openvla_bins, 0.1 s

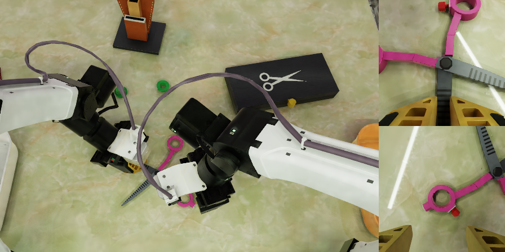R 14 122 653, -29 48 83, -37 -85 36, 49. L -107 81 722, 61 58 54, -42 81 -40, 12. Camera 707, 4 -42 -91

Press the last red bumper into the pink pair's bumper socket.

127 129 128 125 132 148 151 128 128 128 128 128 128 0
